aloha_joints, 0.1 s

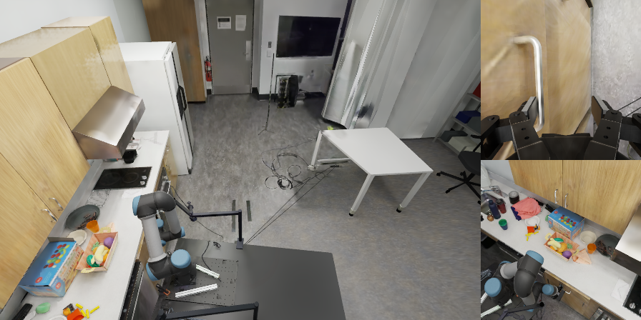R joints -255 -49 141 -195 -72 18, 311 -353 77, 36 -13 -92, -93 0 -36, 60. Camera -315 737 1821, -7 -76 -65, -100 9 0
[-4.458, -0.856, 2.452, -3.403, -1.252, 0.321, 0.71]

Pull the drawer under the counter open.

[-4.510, -0.885, 2.489, -3.386, -1.296, 0.254, 0.71]
